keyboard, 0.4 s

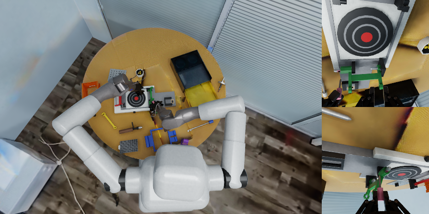R -46 1124 397, -31 73 61, -90 -2 -43, 11. L -116 1095 475, 35 90 27, -28 -17 95, 16. Camera 1227, 0 95 31, 100 0 0

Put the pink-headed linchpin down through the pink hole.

R> a12 f3 s4 i1 q2 x11 L> x1
